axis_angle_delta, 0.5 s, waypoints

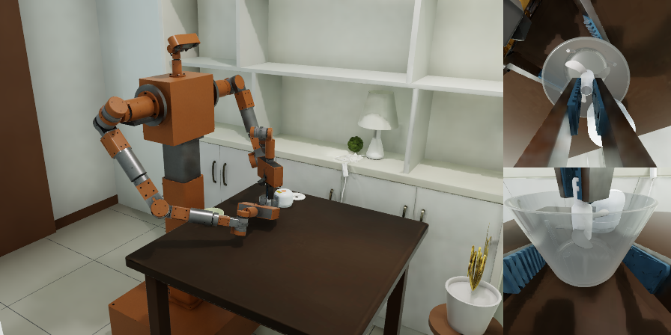R 364 141 26, -19 92 -34, 98 20 -1, 86. L 360 164 82, 0 1 -100, -86 51 1, 11. Camera 1332 -1416 890, -53 78 -34, 83 56 0

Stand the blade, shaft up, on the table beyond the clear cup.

right position: 0.0 0.0 0.0; rotation: 0.79 -0.53 -0.30 0.1; gripper: 7.2
left position: 4.4 -0.3 6.0; rotation: -0.89 -0.22 0.41 0.7; gripper: 0.0
